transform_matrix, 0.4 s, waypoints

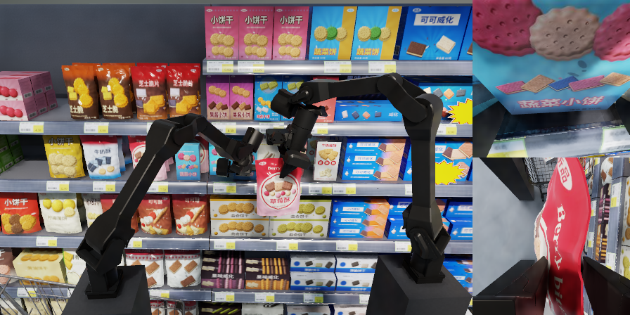R 251 -72 142, -2 33 -94, 100 -2 -2, 21. L 483 11 25, 75 -13 -65, -19 -98 -2, 86. Camera -554 105 538, 92 -5 -39, -6 -100 0
right matrix: 0.026 1.000 -0.015 0.251 0.943 -0.019 0.332 -0.072 0.332 -0.023 -0.943 0.142; gripper: 0.021
left matrix: 0.634 -0.185 0.751 0.483 -0.135 -0.982 -0.129 0.011 0.762 -0.020 -0.648 0.025; gripper: 0.086

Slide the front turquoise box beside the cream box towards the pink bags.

right matrix: 0.029 0.999 -0.015 0.251 0.942 -0.022 0.334 -0.072 0.333 -0.024 -0.943 0.142; gripper: 0.013
left matrix: 0.635 -0.182 0.751 0.486 -0.127 -0.983 -0.130 0.011 0.762 -0.013 -0.648 0.025
